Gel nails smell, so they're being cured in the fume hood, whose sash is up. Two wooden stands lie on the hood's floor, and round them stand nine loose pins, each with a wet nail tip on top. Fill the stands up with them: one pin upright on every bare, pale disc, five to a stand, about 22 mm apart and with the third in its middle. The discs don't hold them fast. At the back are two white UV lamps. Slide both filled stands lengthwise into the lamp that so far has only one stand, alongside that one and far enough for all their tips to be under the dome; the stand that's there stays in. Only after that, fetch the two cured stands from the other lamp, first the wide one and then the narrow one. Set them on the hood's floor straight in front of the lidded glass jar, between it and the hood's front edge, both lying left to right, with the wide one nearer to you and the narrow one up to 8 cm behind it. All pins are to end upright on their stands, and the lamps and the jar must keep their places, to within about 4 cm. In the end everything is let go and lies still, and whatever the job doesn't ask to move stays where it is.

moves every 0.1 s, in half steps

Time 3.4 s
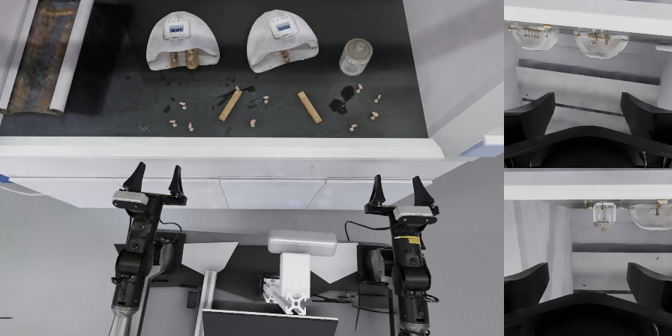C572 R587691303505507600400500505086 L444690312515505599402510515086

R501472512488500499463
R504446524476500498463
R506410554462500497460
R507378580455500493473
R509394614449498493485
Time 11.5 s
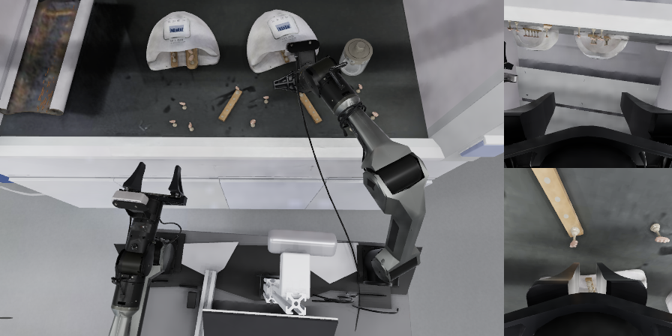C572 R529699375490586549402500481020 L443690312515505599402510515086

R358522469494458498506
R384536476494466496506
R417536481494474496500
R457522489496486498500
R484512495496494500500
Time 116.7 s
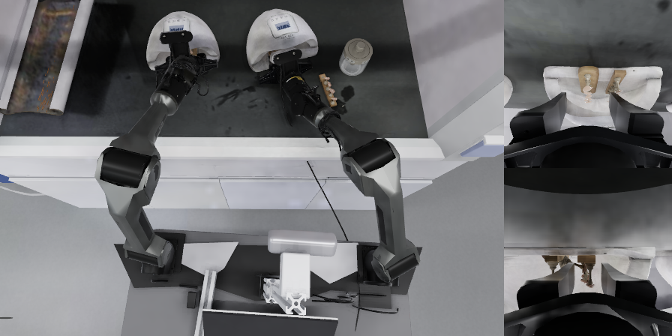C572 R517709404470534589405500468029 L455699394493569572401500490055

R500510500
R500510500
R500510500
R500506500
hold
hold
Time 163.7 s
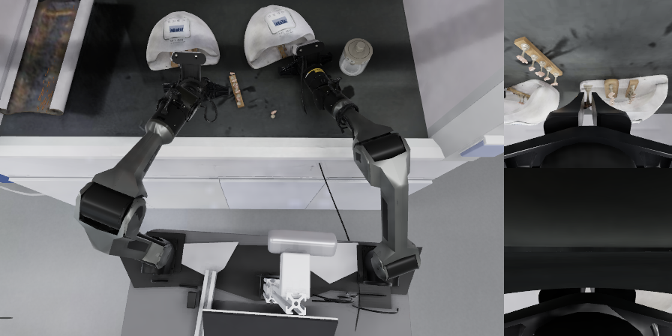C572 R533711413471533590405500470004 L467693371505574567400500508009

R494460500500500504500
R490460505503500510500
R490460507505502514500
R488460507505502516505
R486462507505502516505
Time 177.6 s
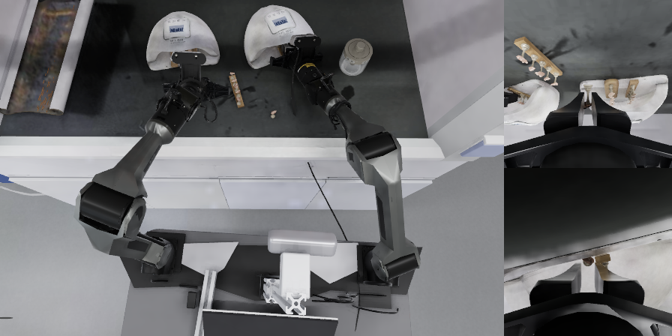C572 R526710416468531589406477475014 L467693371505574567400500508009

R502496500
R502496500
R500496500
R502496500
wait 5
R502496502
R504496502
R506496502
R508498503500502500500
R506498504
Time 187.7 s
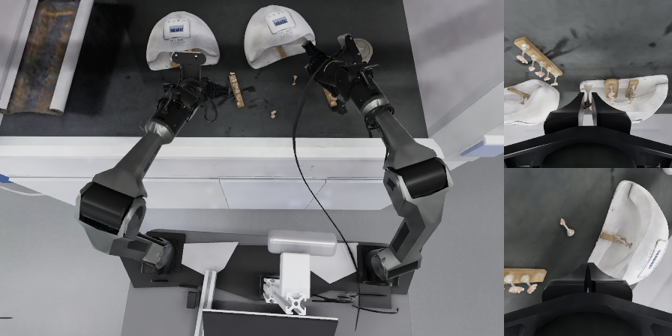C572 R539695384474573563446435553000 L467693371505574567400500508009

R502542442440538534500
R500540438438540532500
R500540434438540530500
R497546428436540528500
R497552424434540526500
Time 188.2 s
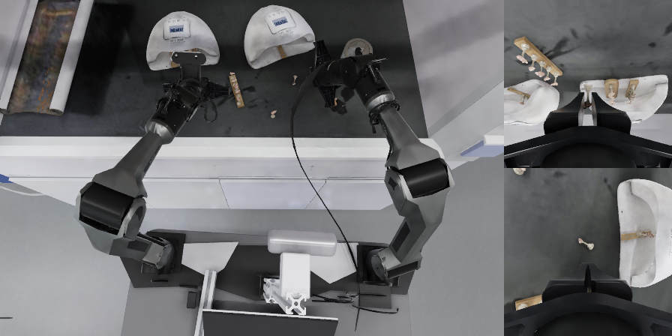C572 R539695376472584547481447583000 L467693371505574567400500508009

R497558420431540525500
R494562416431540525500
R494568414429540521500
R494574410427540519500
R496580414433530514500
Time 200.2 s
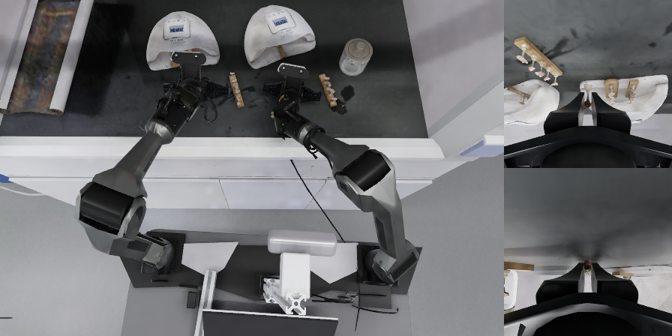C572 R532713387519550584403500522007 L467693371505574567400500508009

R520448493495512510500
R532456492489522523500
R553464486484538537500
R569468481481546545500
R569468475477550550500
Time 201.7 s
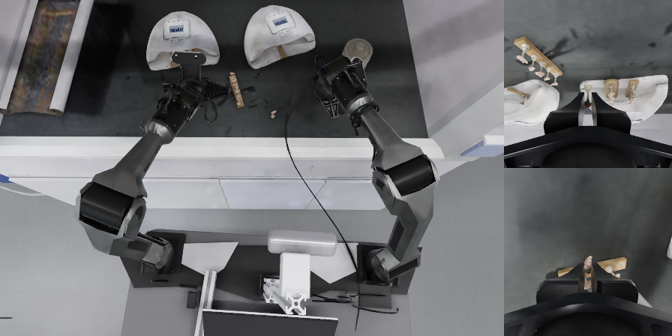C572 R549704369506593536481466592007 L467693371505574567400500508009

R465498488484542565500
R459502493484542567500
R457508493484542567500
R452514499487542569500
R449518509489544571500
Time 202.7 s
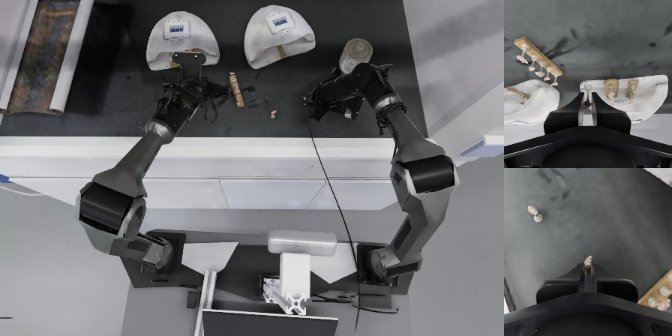C572 R539708364456586525544496590007 L467693371505574567400500508009

R478518526504514526500
R484512525505512520500
R486504525505510516500
R485500523503510516500
R487498523503510516500
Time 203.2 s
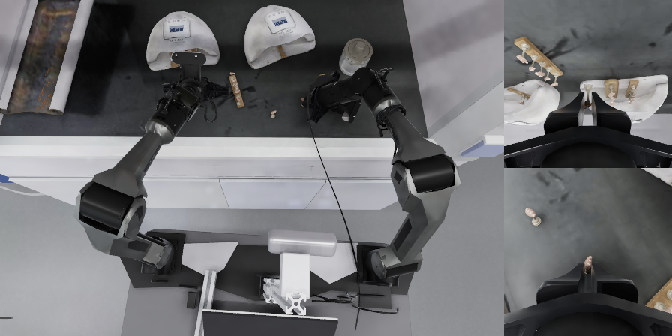C572 R538710365453584527546497589007 L467693371505574567400500508009

R487498523501510516500
R487498523501510516500
R487496519501510514500
R489494513501506510500
R493492509500504506500
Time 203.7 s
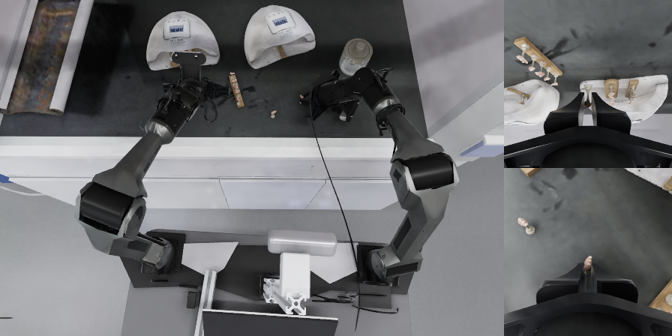C572 R537710367450581529550500587007 L467693371505574567400500508009

R494496504
R496496502
R498496502
hold
hold
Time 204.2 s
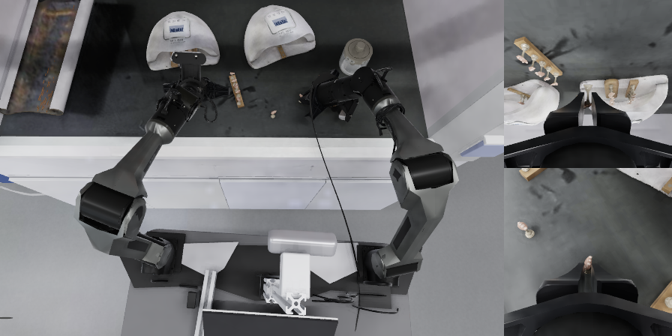C572 R536710368449581530550500586007 L467693371505574567400500508009

hold
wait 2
R500506498
R500512498
R500518498
R500524498
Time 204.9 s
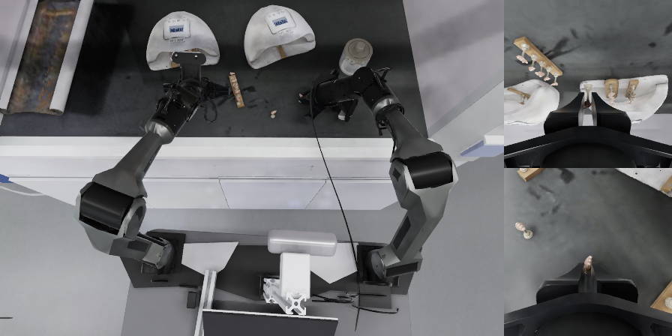C572 R536711368449580530551500586007 L467693371505574567400500508009

R500520496
R500514496
R500508496500498498506
R500508496500498498506
R500508496500498500516
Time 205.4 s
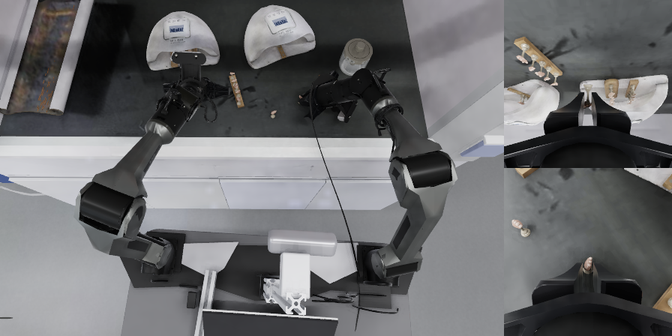C572 R536712368449580530551500586012 L467693371505574567400500508009

R500506496500498500513
R504480494500498500508
R508454493
R507448491504492494500
R509446491511482487500
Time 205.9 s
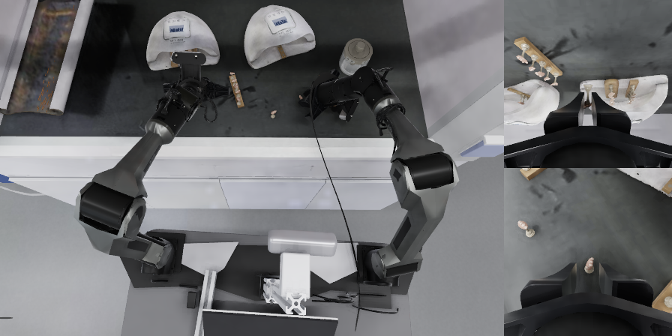C572 R537710367449581530550499587025 L467693371505574567400500508009

R507460491521466477500
R503474492528454468500
R499474492532446464500
R495468492534442462500
R498468494534440462500
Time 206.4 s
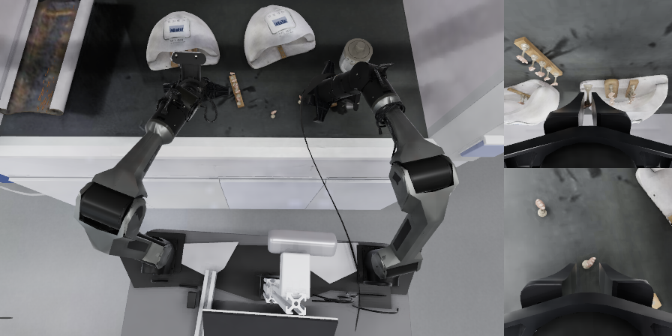C572 R537705366457585529517476596025 L467693371505574567400500508009

R500474496535440460500
R502480498533440460500
R502484500533440460500
R502484502533438460500
R502486504533438460500
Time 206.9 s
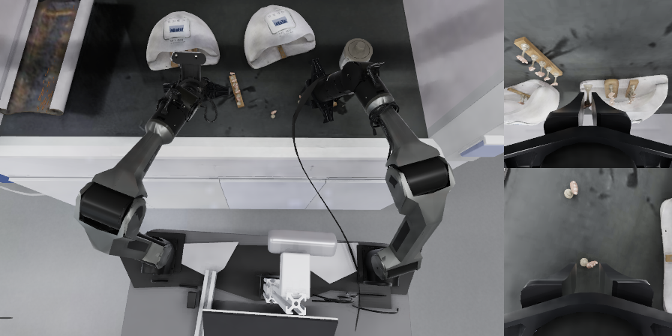C572 R537705366464589530475460588025 L467693371505574567400500508009

R502486506533438460500
R502486506533438458500
R503484508533438458500
R505482512533440458500
R505482516533440458500
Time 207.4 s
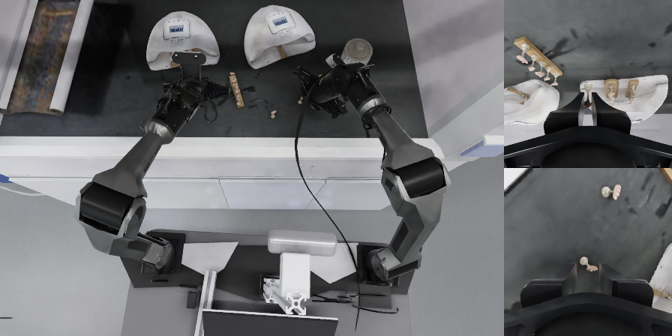C572 R536705365473591531429459557025 L467693371505574567400500508009

R503482518533440458500
R501488520535438458500
R501492522535438458500
R502494524535438456500
R501496522533438454500
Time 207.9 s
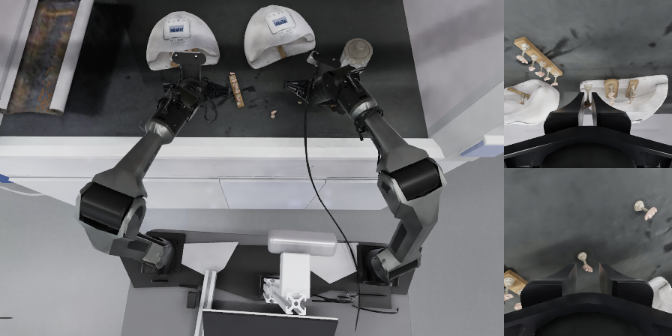C572 R536706366480591536406472520025 L467693371505574567400500508009

R501492522531440456500
R501488522529442456500
R501486522526454464500
R503486522522464470500
R503486520517480481500
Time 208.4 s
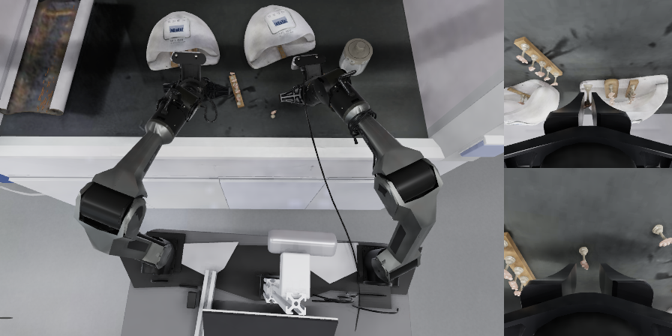C572 R535706367487590542402495481025 L467693371505574567400500508009

R505488518513488489500
R505486518512494493500
R503486518512496493500
R503486516512498495500
R503486516512498495500
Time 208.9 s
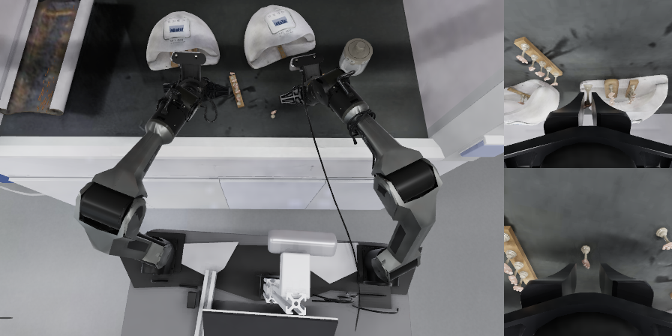C572 R535706368488589543403498477025 L467693371505574567400500508009

R503488514510498497500
R503492510
R502494504
R502496502
hold
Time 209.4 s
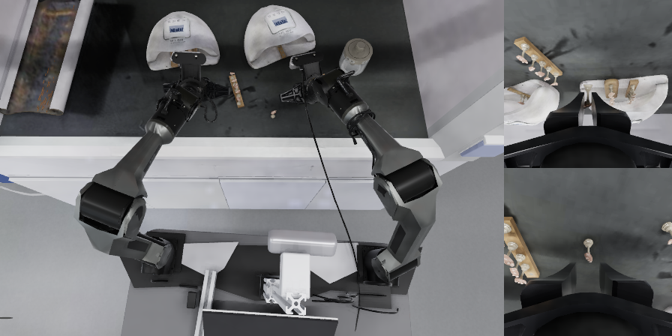C572 R535705370489588546403500477025 L467693371505574567400500508009

hold
R500496500
hold
R500496500
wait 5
R496532502
R492562507
R494556506
R496542504
R498522502
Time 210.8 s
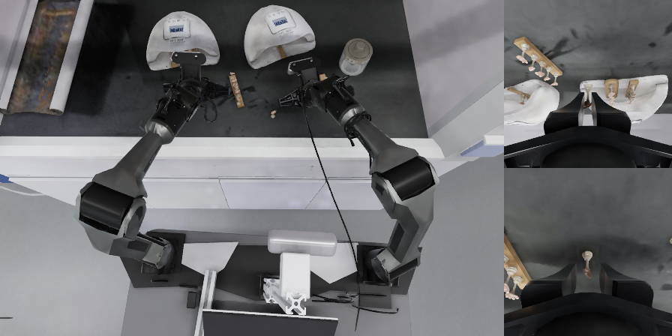C572 R535711370488588547403500476025 L467693371505574567400500508009

R500512502
R500510502
R500510502
R500508502498502500482
R500506502498502500482
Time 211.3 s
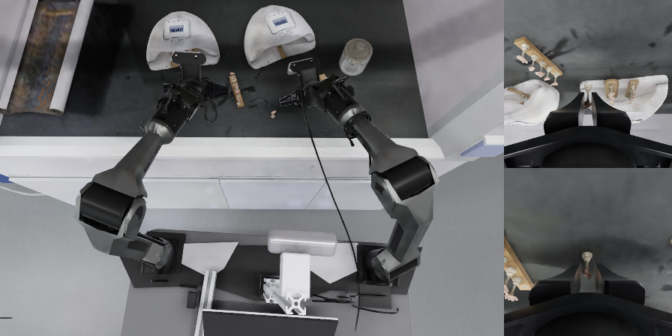C572 R535711370488588547403500476012 L467693371505574567400500508009

R500502502498502500492
R500498500
R502468500
R502438498
R523424517
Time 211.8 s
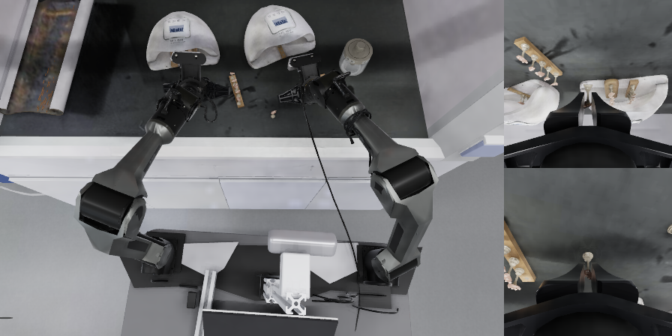C572 R535707371489588547403500477007 L467693371505574567400500508009

R542422535
R572448565498502498500
R596480586498504498500
R592520582496504498500
R579542571496504498500
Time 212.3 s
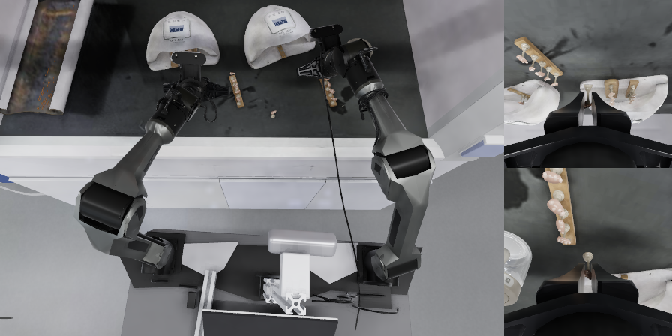C572 R547699385490587548402501479007 L467693371505574567400500508009

R545548541
R519546517
R502524506
R498504502
R498494502
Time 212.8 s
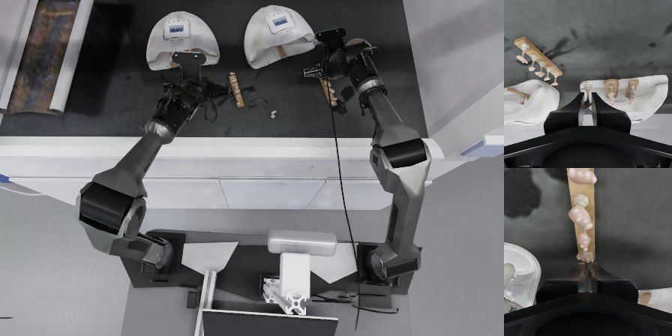C572 R553709390492588546402502479007 L467693371505574567400500508009

R498490500
R500490500
R500490500
R500492500
R502492500
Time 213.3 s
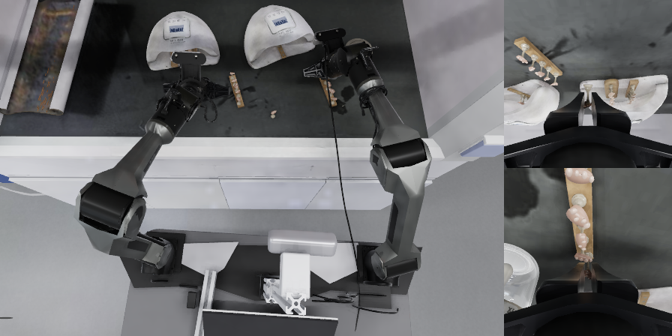C572 R553709390491588546402501479007 L467693371505574567400500508009

R502492500
R502492500
R500494500
R500496500
hold
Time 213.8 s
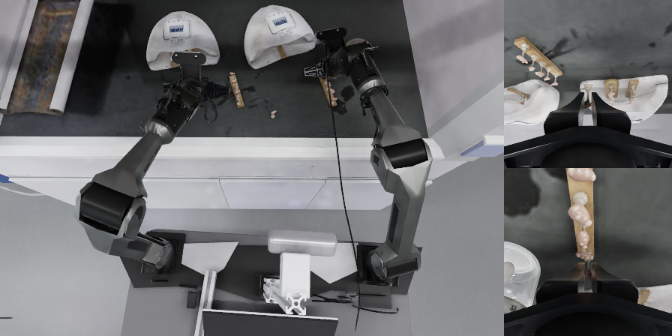C572 R553708390491588546402500479007 L467693371505574567400500508009

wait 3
R502504498
R502508498
R502508498
R500506500
R500502500500500502506
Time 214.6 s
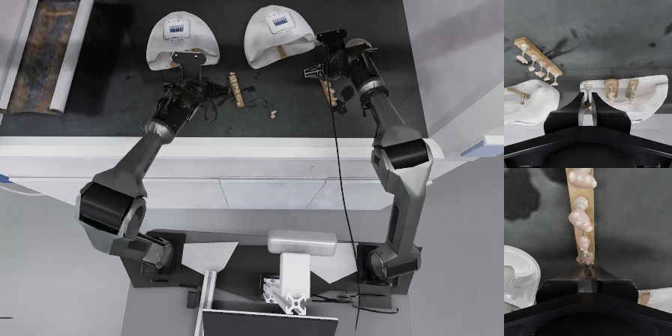C572 R553709390491588546402500479007 L467693371505574567400500508009

R500500500500500502506
hold
hold
hold
hold
R500474500
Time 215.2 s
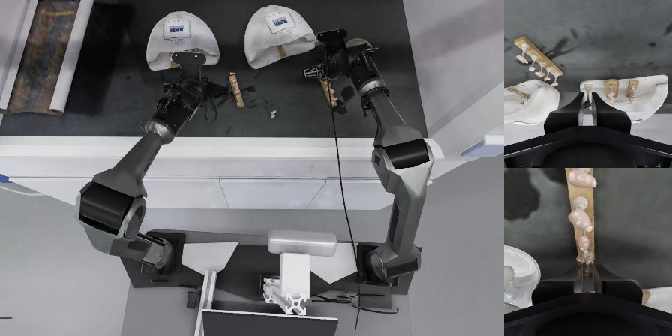C572 R553709390490588547402500479012 L467693371505574567400500508009

R500446500
R473436492514494501514
R449440483530490504514
R438464472536488506508
R432480470539486507500
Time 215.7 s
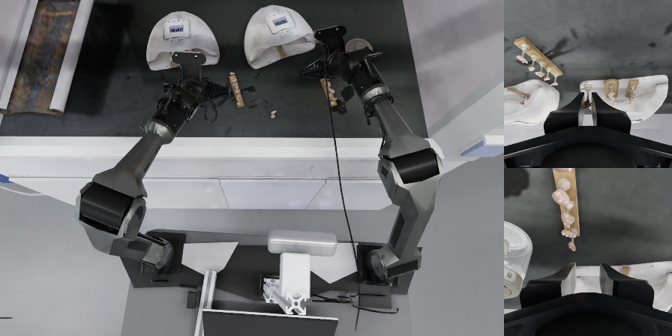C572 R547699387485580558403501474026 L467693371505574567400500508009

R440490468537486510500
R444490470537488510500
R447488461535486510500
R449484453535486512500
R448482445535484514500
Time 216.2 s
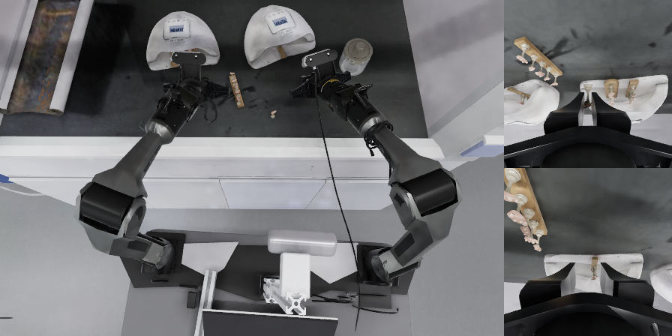C572 R539698378476567571406501467026 L467693371505574567400500508009

R448482443535482514500
R440486436535478518500
R429490427535472520500
R416496437531462520500
R409500452529456518500
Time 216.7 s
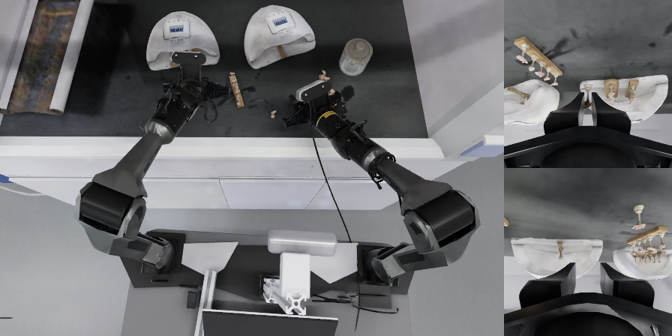C572 R528696362457545578413501451026 L467693371505574567400500508009

R409512464523456517500
R416526469519458515500
R439548480511472511500
R457560489505484508500
R472546496500492506500
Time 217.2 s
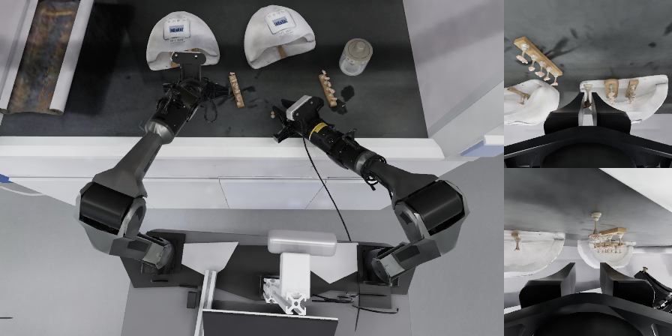C572 R517700357439534572424502435026 L467693371505574567400500508009

R482530501498496504500
R484516503
R486514503
R486514503
R486512503
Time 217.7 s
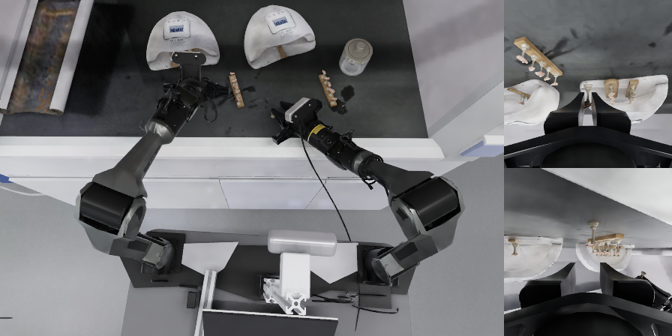C572 R517703357439534571425502434026 L467693371505574567400500508009

R488508503
R490502503
R494496502
R498494502
R500496502
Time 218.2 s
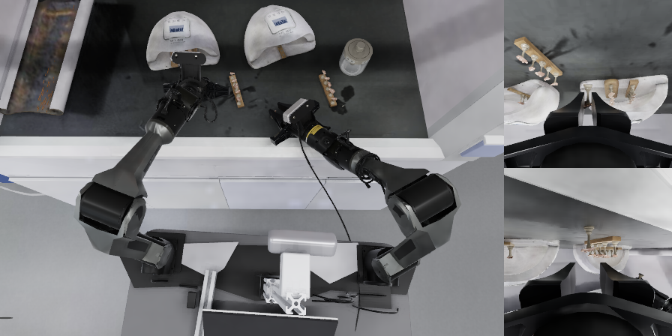C572 R515704357438534570425501433026 L467693371505574567400500508009

hold
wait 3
R496512502
R492526507
R492534507502500500496
R492534507
